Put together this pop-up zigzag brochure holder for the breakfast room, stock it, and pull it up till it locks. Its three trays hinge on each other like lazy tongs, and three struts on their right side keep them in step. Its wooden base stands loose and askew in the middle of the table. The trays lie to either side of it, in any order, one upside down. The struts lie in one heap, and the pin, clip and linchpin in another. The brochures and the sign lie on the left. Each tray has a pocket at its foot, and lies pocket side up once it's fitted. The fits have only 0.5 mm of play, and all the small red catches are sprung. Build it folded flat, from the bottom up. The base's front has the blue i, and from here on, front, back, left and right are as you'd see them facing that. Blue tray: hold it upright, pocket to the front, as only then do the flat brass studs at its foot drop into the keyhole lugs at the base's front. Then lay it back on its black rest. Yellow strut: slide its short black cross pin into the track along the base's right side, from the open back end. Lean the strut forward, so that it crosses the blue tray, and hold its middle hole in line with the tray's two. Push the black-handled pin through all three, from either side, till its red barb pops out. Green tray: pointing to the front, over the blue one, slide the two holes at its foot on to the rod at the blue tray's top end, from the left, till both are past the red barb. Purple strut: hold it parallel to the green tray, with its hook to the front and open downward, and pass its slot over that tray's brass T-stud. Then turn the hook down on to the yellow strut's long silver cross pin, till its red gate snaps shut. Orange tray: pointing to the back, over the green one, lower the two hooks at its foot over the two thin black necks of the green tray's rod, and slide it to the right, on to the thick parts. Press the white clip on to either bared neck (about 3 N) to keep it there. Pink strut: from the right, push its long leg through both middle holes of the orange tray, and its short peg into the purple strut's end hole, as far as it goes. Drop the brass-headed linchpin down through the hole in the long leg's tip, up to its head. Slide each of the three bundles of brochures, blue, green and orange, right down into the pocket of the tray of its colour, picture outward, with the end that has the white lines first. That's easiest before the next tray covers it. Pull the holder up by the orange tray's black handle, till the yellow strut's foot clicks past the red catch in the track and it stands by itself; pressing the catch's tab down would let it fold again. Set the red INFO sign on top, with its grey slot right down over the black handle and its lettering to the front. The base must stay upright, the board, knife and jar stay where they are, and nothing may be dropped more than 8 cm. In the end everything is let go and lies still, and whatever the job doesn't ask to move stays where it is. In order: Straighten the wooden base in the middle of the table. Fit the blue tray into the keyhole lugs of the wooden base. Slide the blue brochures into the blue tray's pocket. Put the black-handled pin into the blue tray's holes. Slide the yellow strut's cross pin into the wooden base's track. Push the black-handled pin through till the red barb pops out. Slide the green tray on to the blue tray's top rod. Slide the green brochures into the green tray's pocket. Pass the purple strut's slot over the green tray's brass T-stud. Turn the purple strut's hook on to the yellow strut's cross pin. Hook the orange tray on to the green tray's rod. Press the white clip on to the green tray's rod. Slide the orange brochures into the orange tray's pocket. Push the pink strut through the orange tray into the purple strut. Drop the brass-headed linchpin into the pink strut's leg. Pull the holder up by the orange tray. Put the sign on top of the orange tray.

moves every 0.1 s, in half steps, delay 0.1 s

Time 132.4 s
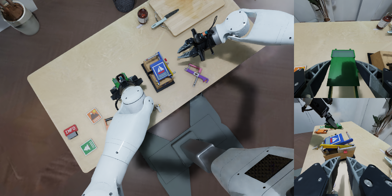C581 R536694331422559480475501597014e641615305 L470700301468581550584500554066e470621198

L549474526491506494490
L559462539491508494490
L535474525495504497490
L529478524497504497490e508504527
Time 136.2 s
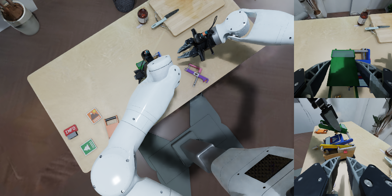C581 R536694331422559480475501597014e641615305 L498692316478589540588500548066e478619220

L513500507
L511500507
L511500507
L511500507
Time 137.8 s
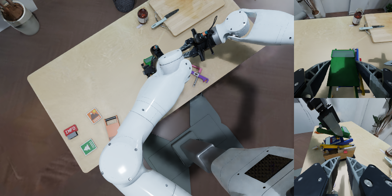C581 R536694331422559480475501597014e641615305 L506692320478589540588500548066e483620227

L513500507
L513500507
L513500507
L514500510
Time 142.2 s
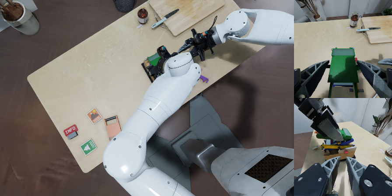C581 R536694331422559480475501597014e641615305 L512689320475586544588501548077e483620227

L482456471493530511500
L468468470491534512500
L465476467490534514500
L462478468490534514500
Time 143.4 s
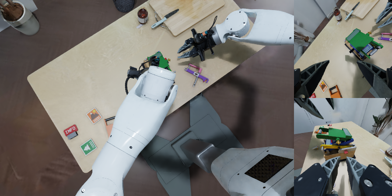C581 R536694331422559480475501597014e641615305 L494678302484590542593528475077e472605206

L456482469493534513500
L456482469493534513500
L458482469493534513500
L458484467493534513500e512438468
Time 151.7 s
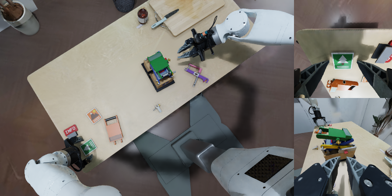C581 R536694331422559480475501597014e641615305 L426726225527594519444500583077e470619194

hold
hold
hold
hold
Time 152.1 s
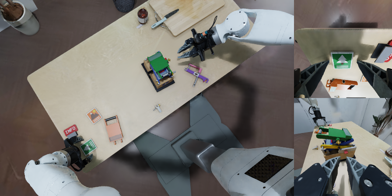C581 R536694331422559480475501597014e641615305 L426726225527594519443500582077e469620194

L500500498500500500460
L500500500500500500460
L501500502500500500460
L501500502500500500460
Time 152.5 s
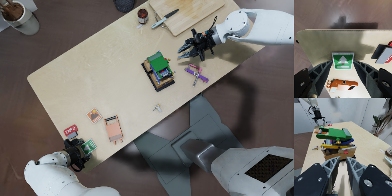C581 R536694331422559480475501597014e641615305 L426726225527594519443500582055e469620194

L501500502500500498460
L500500502500500498460
hold
hold
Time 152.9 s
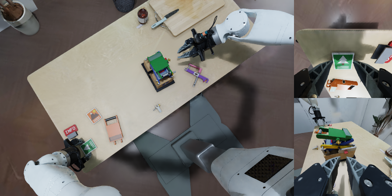C581 R536694331422559480475501597014e641615305 L426726225528594519443500582055e470620194

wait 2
L502474500
L502448500
L512426534500484502490
L530422565495472503490
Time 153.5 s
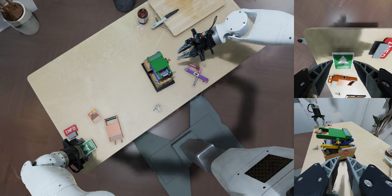C581 R536694331422559480475501597014e641615305 L427719226526595518439502579055e469612191

L540432580500476502490
L535448570500480500490
L533460559498480500490
L521474540498488500490
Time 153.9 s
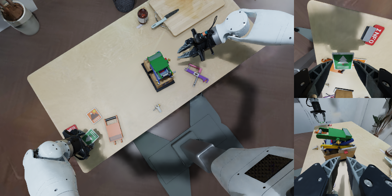C581 R536694331422559480475501597014e641615305 L434708240522596520426503568055e470599189

L523474541498488500490
L528472548496480501490
L534466564498480501490
L523476542498488500490
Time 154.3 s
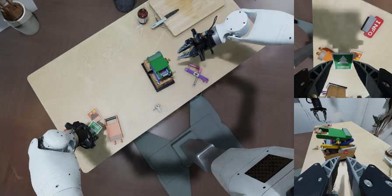C581 R536694331422559480475501597014e641615305 L439703249519596520418504558055e471594190

L523478542498488500490
L529474550496482501490
L535466566498482501490
L524476545498488501490
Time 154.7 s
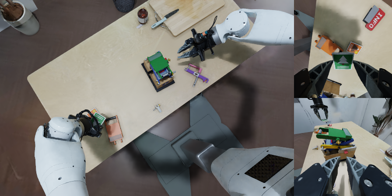C581 R536694331422559480475501597014e641615305 L444698258516597519412505547055e472591194

L525480541498488501490
L533478549496482499490
L543470562498482500490
L527480541500488502490
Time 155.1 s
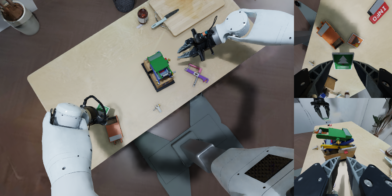C581 R536694331422559480475501597014e641615305 L449695266514597518408506538055e474588197

L530482538498488501490
L538480546496482499490
L549474561496482499490
L532486539498488500490
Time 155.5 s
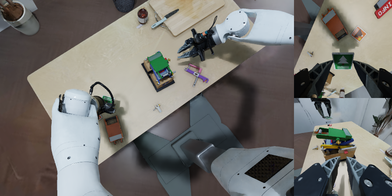C581 R536694331422559480475501597014e641615305 L456690277510598517403506524055e476585203

L535488535498488501490
L544486541496482501490e519486533
L559480555496482499490e526482545
L535486535496488501490
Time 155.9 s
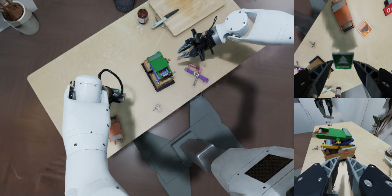C581 R536694331422559480475501597014e641615305 L464687285508598516401506512055e479584208

L536488531498488501490
L544488537496482501490
L563486546496482499490e537478550
L542492533498488500490e537476544
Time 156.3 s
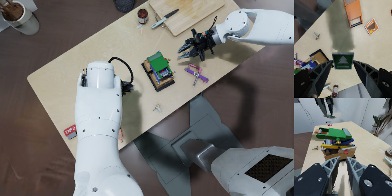C581 R536694331422559480475501597014e641615305 L474685292507599514400507500055e483581215

L533492526497488503490
L544492531495482503490
L562490540496482501490
L542492529498488501490e544480539
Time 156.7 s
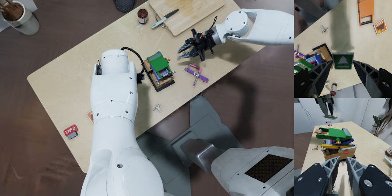C581 R536694331422559480475501597014e641615305 L483684298504599512401505488055e491578223

L541494524498488501490e550480539
L546494530495482503490
L561494535495480503490
L539496524497488503490
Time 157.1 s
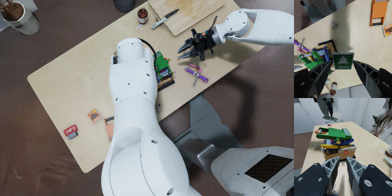C581 R536694331422559480475501597014e641615305 L494683304502600509403504476055e500575231

L538496523497488503490
L550496531498480501490
L561496537498482501490
L537498525498488501490
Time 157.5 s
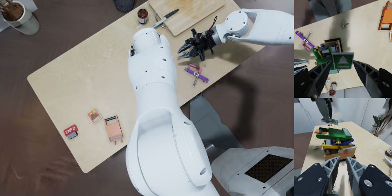C581 R536694331422559480475501597014e641615305 L503682308501600507406503466055e508574237

L530500522498490501490
L531502518498488501490
L535502519498490501490
L525502516500492502490
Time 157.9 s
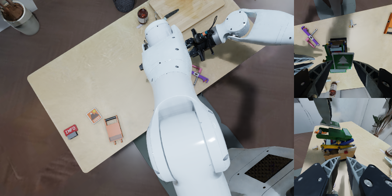C581 R536694331422559480475501597014e641615305 L510682312499600505409501458055e515576241

L517502514500494502490e500512508
L510508509e490516506
L512512509
L509514506500496498490
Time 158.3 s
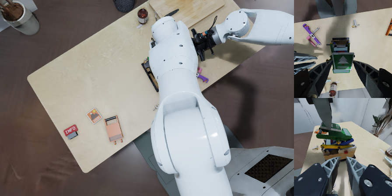C581 R536694331422559480475501597014e641615305 L513684314498600504411500455055e517578243

L506512508
L507512506
L505510505
L503506503
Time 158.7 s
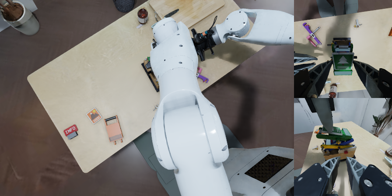C581 R536694331422559480475501597014e641615305 L514686315498600504411500454055e517580244

Le490506500
Le490506500
hold
hold
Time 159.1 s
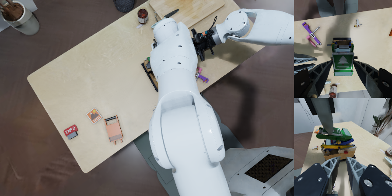C581 R536694331422559480475501597014e641615305 L515686315498600504411500454055e516580244

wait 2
L496502507
L495504511
L496504507
L497504505
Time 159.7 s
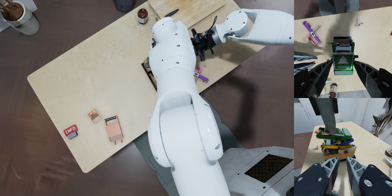C581 R536694331422559480475501597014e641615305 L514687316499600504411501454055e516582245

L494502507
L492504508
L494504509
L492504508e489516502
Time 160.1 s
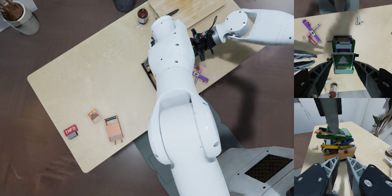C581 R536694331422559480475501597014e641615305 L513687318499600504411501454055e515584246

L491504510e487518503
L498504508
L498504510
L495504511
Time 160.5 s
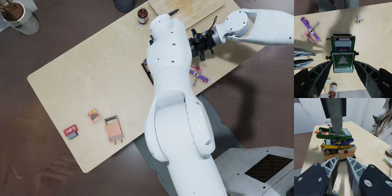C581 R536694331422559480475501597014e641615305 L512688320498600504411500454055e514587247

L496504509
L496504507
L494504509
L494504509e491514502
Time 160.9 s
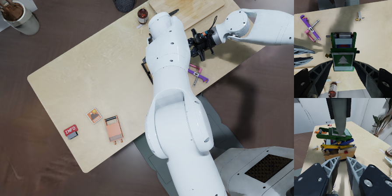C581 R536694331422559480475501597014e641615305 L511689322499600504411501454055e514589247

L495502503e490510500
L500500500
hold
hold
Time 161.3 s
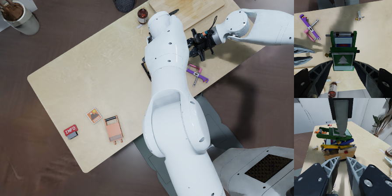C581 R536694331422559480475501597014e641615305 L511689322499600504411500454055e513590248

hold
hold
L500500500500500500514
L500500500500500500509
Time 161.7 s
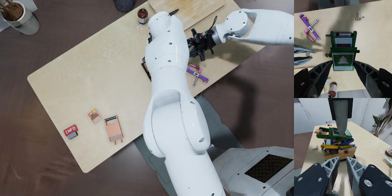C581 R536694331422559480475501597014e641615305 L511689322498600504411500454055e513590248

L500500500500500500507
hold
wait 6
R517498516498504501500 L500476500
R536494531494508501500 L500452498
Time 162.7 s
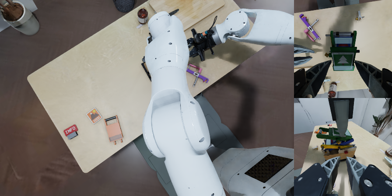C581 R536694331422559480476501597014e642615305 L511688322498600504411500454064e513589247

R555494546492514500500 L521444499502494500500
R558492549492516500500 L542452498504488501500
R556492549492516500500 L552460496504486501500e507464487
R555492546492516500500 L561476494504486501500e509474490
